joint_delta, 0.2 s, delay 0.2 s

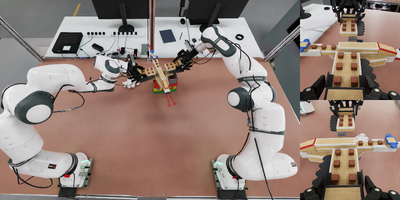R joints 5 53 10 -53 41 97 -104, 705 -193 258, -24 72 -65, 95 30 -2, 76. L joints -8 27 -28 -104 -69 157 102, 623 62 264, 25 -78 -57, -95 -31 1, 75. Camera 1 -1 1046, 44 1 -90, 1 -100 -1

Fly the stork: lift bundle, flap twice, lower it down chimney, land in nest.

R489518517509529497480513 L516512484500478509540514
